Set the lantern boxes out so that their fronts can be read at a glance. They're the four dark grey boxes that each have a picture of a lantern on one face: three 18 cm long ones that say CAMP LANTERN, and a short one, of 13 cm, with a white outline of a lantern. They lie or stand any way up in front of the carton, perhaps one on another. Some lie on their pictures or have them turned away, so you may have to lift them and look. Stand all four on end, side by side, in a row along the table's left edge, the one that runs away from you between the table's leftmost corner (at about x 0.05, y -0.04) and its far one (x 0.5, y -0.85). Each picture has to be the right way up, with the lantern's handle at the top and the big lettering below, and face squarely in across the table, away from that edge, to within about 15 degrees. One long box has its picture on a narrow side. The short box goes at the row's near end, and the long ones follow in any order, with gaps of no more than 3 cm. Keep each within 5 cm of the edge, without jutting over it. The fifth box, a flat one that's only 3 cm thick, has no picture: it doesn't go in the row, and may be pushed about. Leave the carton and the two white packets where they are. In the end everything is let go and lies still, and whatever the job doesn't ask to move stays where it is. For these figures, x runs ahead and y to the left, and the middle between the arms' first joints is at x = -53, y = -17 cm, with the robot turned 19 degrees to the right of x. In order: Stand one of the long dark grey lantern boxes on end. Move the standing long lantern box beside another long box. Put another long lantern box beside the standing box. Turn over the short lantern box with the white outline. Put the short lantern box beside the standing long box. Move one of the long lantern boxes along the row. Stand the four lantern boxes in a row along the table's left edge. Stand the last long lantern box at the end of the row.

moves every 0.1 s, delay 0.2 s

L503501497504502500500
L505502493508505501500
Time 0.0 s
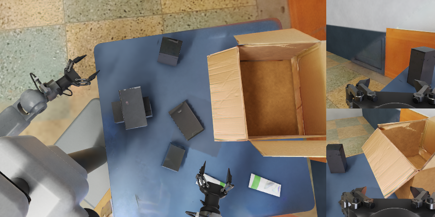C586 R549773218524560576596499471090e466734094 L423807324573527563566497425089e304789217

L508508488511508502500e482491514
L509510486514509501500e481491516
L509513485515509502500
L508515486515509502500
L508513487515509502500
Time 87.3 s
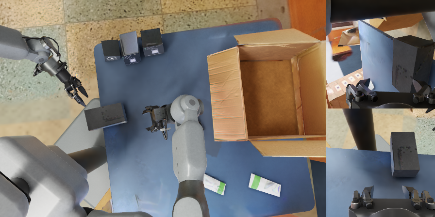C586 R478804261454588488476501597061e517693189 L413816278556547431492585552089e331702325

Re496492507 L476516489489493497500
Re495491507 L482521494490492496500
L488524496490492496500
L492527498490491496500
L495529500490491496500
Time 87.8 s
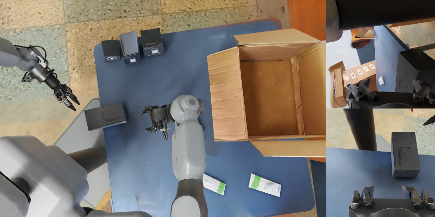C586 R478804261454588488476501597061e517692190 L402824273567528431493594533089e325717325

L495529500491492496500
L496527500492493497500
Re497494505 L496525499493493497500e500539494
Re496494506 L497523499493494497500e497538491
L497521501494494497500
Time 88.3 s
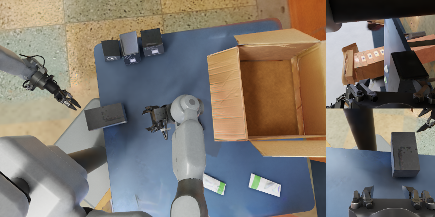C586 R478804261454588488476500597061e516691190 L401836272578512439497599516089e328737325

L498519501495495498500
L498512500497497499500
L498510500498497499500e493515492
L499509501497497498500e491517491
L498509500497498499500
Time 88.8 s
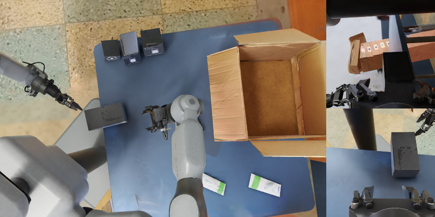C586 R478804261454588488476501597061e516690191 L401843272583504444501600508089e328750321

L499508501498498499500
L500507501498497499500
L499507500e492511492
L499507500498498500500e490511491
Re498496504 L499507502498497499500
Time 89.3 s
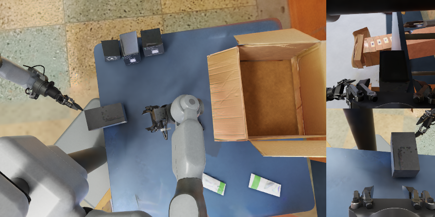C586 R478804261454588488476501597061e515689191 L400846271585500447502600503089e326756318

Re498497504 L498505500
L499503500
L500501501
L501500501
hold
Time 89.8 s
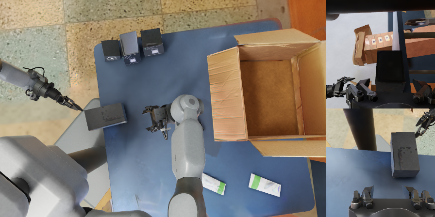C586 R478804261454588488476501597061e515689191 L400848272586498450503600501089e325759316

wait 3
L505500497
L510500494
L517498490
L520497488e496502498
L520497487500500500500e494502496
L518498488
L516498488
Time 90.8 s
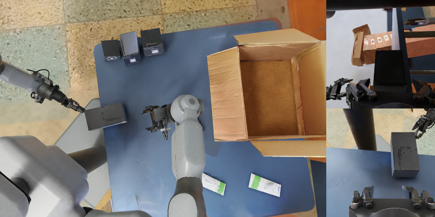C586 R478804261454588488476501597061e515689191 L408848268587499450502600502089e325761316

L516498489
L514498491
L513498492e498504497
L508499495500500500460e495503496
L502499497499500500460
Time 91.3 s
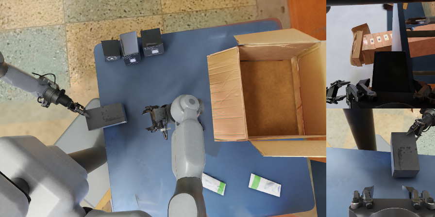C586 R478804261454588488476501597061e515689191 L415848263586499450502600502089e326762315

L499500499499501500460
L499499499500501500460
L500493499500500500460
L500487499500500500460
L500482498
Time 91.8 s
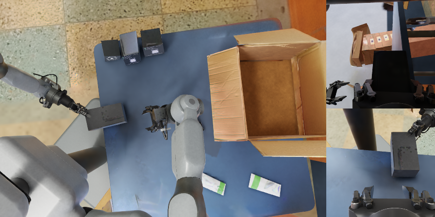C586 R478804261454588488476501597061e515689191 L416847263586500450501600502068e324762315

L501480498e485489499
L500487498e489494498
L501493500
L501497499
L501497499
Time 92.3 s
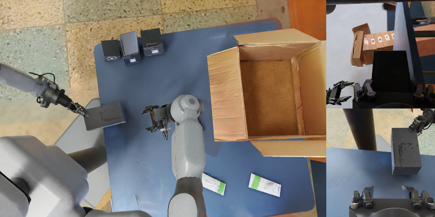C586 R478804261454588488476501597061e515689191 L415842263586500450501600502068e320758315

L501497499
L501497499
L501498499
hold
hold
hold
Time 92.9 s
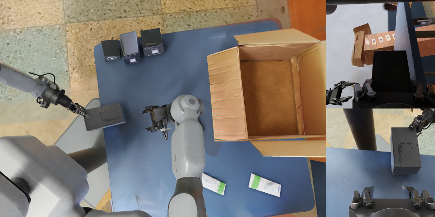C586 R478804261454588488476501597061e515689191 L415841262586499450502600501068e319756315

L507489506498498501490
L513478513495496503490
L523467522493494504490
L529461527491493505490
L533458529491493505490
L533458529491493505490
L533459529491492505490e484481497
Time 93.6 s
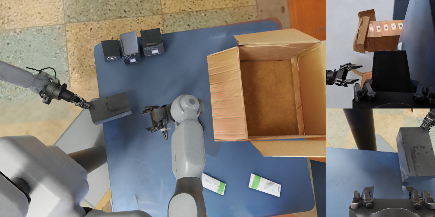C586 R478804261454588488476501597061e515689191 L427827274591501459493599488068e315748316

L533459529491492505490e485484496
L533458529491493505490
L533458529491493505490
L533458529491493505490
L532459528491493505490
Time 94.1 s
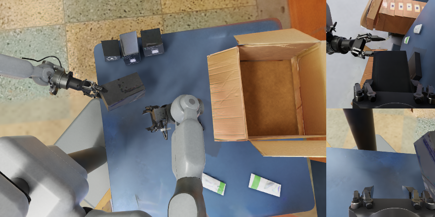C586 R478804261454588488476501597061e515689191 L444807290596506472485594469068e309739316

L533459529492493505490
L533460530492493505490
L533460531491493505490e505496504
L534461530491493505490e508498505
L535462532492493505490
